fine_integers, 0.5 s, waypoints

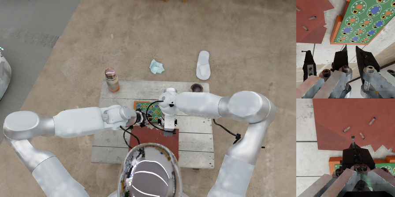R 422 -68 389, -4 1 -100, -1 100 1, 1. L 474 9 424, 35 -50 -79, 92 34 20, 13. Camera -29 -4 1602, 46 3 -89, 5 -100 -1
42247,-6804,38932,205,-31016,-114,146,47350,866,42418,15021,20030,-2629,1254

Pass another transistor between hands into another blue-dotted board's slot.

45158,-5055,40360,-4832,-28883,-747,0,44127,-351,42758,11218,19965,-3750,1263
